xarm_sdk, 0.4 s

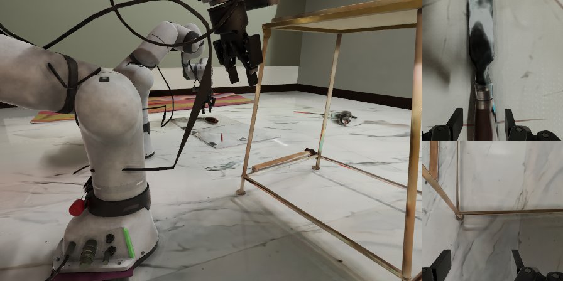R 290 -268 380, 31 10 -94, 28 -96 0, 68. L 441 861 74, 3 1 -100, 94 35 3, 49. Camera 82 -837 431, 21 93 -31, 97 -22 0
right.set_servo_cartesian([289.9, -268.1, 379.6, -179.8, -19.2, 16.5])
right.set_gripper_position(654)
left.set_servo_cartesian([440.6, 861.3, 74.1, 178.2, -0.1, 110.6])
left.set_gripper_position(467)

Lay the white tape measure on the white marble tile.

right.set_servo_cartesian([241.9, -127.8, 353.3, -180.1, -23.0, 39.6])
right.set_gripper_position(469)
left.set_servo_cartesian([308.8, 822.1, 121.1, 180.2, 0.3, 95.5])
left.set_gripper_position(598)
